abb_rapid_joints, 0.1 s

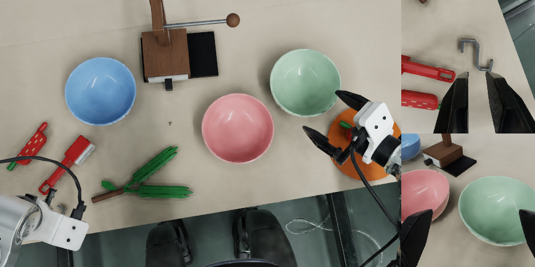R joints -4 -46 -25 -19 36 41 49, 288 -204 109, 70 60 -38, 63 -77 -7, 82. L joints 26 89 30 -18 10 -15 -81, 176 299 61, 5 10 -99, -89 46 0, 15. Camera 146 27 816, 19 -2 -98, -12 -99 0
T_ROB_R: MoveAbsJ [-4.4,-46.3,-24.7,-18.9,35.9,40.8,49.4], vmax, fine, tool0;
T_ROB_R: g_MoveTo 81.6;
T_ROB_L: MoveAbsJ [25.8,89.1,30.0,-17.9,10.4,-15.4,-80.8], vmax, fine, tool0;
T_ROB_L: g_MoveTo 15.2;

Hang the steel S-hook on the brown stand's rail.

T_ROB_L: MoveAbsJ [25.8,89.3,29.6,-17.7,10.5,-15.2,-80.5], vmax, fine, tool0;
T_ROB_L: g_MoveTo 15.1;
